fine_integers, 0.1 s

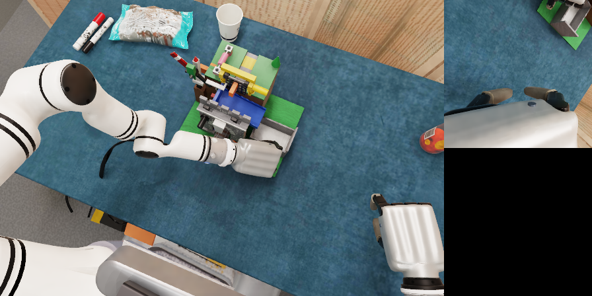R 291 -302 186, 32 19 -93, 79 48 38, 16, tips -4 77 124, -2 119 130, -9 86 77, -27 86 72, -46 90 69. L 357 -57 18, 36 1 -93, 7 -100 2, 22, tips -1 73 134, 0 120 141, 10 86 85, 28 87 81, 46 93 78. Camera 132 -46 767, 28 11 -95, 39 -92 0
29135,-30217,18595,14276,25336,4892,1631,-389,7681,12356,-195,11853,13010,-894,8603,7710,-2676,8557,7207,-4578,9045,6882,35669,-5714,1826,30782,1096,5798,2235,-141,7266,13352,-9,11963,14056,974,8577,8510,2767,8705,8065,4627,9330,7784

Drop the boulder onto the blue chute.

29112,-30217,18585,14279,25326,4867,2363,-390,7724,12340,-191,11804,12990,-892,8604,7703,-2675,8557,7206,-4577,9045,6882,35558,-5709,2836,30789,1067,5784,0,-141,7265,13352,-9,11957,14054,974,8577,8509,2767,8705,8064,4629,9330,7790
